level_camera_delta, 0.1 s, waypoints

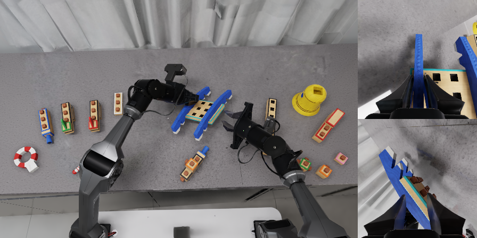R 146 769 365, -48 56 67, -26 64 -72, 31. L 35 811 457, 62 75 24, 77 -50 -40, 14. Camera 888, -2 91 42, 100 2 0

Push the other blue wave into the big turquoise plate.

R494520510496501503501 L500465490483478482486
